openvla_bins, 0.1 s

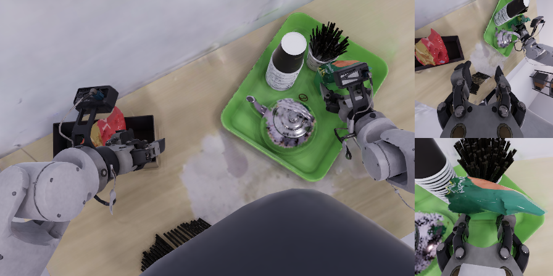R 299 -132 1104, -30 -69 66, 94 -33 8, 61. L -107 13 832, 45 -24 86, 88 -4 -47, 49. Camera 1096, 0 -25 -97

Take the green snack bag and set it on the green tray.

128 128 130 128 128 128 105 128 128 128 128 128 128 106
